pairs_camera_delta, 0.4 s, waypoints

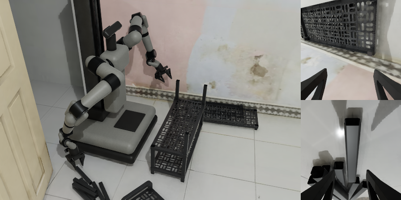R -441 407 1854, 20 92 34, 75 -37 55, 45. L 129 -158 2300, 56 77 32, -78 34 53, 66. Camera 1451, 0 -83 -56

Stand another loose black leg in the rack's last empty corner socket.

R: position x=+8 y=+46 z=+24 rotation rx=+0.7 ry=+0.0 rz=+0.3 grip=+1 | L: position x=+0 y=+0 z=+0 rotation rx=+0.0 ry=+0.0 rz=+0.1 grip=-1
